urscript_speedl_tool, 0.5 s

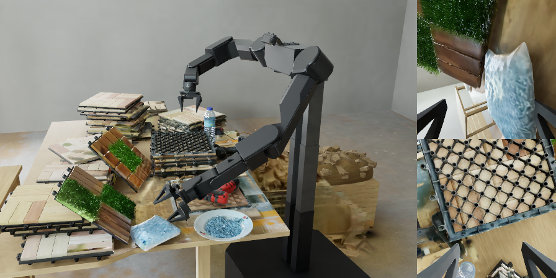R -99 629 2160, -6 91 -41, -99 0 14, 72. L -170 807 1430, -83 45 -33, 41 89 18, 96. Camera 878, 0 34 94, 100 0 0

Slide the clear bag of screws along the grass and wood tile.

speedl(in_tool([0.000, 0.000, 0.000, 0.00, 0.00, 0.00]), a=5) # right
rq_move(70) # right
speedl(in_tool([0.000, -0.003, -0.001, 0.08, 0.01, 0.00]), a=5) # left
rq_move(0) # left
